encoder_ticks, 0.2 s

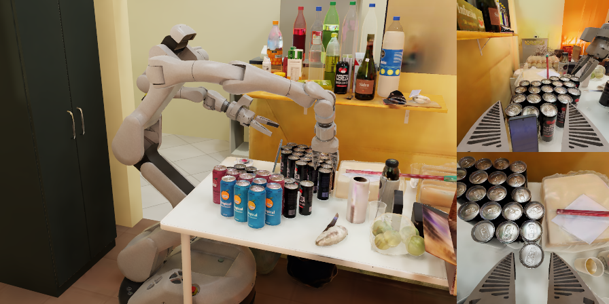R joints 46 -5 -127 -41 66 -17 60, 633 46 149, 0 41 -91, 100 1 1, 69. L joints 127 -4 -9 -164 -4 18 -6, 347 268 218, 93 2 -36, 1 -100 -2, 119. Base. Camera 859 -1686 837, -33 88 -34, 94 35 0
2575,1993,607,1577,2795,1857,2734,69,3498,2002,1947,179,1999,2249,1980,119,0,0,2048

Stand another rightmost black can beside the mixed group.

2556,2005,607,1602,2791,1865,2735,69,3498,2002,1947,179,1999,2249,1980,119,0,0,2048
